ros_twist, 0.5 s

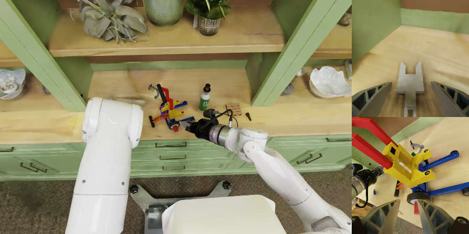R 458 1 95, 56 66 -50, 31 -73 -62, 28. L 623 356 14, 82 28 -50, 33 -94 1, 57. Camera 85 53 809, 50 -2 -87, -5 -100 0

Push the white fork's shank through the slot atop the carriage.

right_twist: {linear: {x: 0.000, y: 0.000, z: 0.000}, angular: {x: 0.00, y: 0.00, z: 0.00}}
right_gripper: {position: 0.027}
left_twist: {linear: {x: 0.012, y: 0.005, z: -0.007}, angular: {x: 0.01, y: 0.00, z: -0.01}}
left_gripper: {position: 0.015}
